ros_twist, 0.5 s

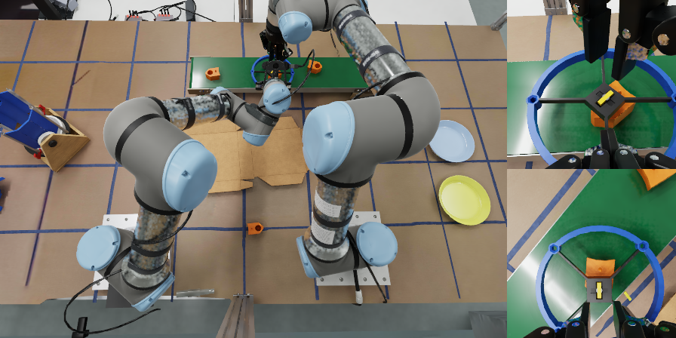R 646 -122 186, -1 0 -100, -74 -67 1, 24. L 598 -119 122, 72 -4 -69, -4 -100 1, 3. Camera -30 -29 987, 31 -1 -95, -1 -100 1

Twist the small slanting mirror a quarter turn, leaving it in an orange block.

right_twist: {linear: {x: 0.001, y: 0.002, z: 0.024}, angular: {x: 0.00, y: 0.00, z: 0.00}}
right_gripper: {position: 0.024}
left_twist: {linear: {x: 0.000, y: 0.001, z: 0.027}, angular: {x: 0.00, y: 0.00, z: 0.00}}
left_gripper: {position: 0.000}
